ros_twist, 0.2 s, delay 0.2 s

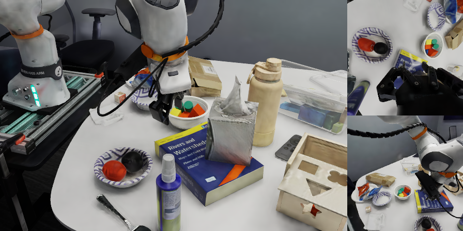R 481 -133 148, -6 35 -93, 30 90 32, 60. Camera 689 -820 577, -24 82 -52, 96 28 0

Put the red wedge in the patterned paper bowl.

twist: {linear: {x: 0.023, y: 0.099, z: -0.003}, angular: {x: -0.04, y: 0.05, z: 0.01}}
gripper: {position: 0.060}
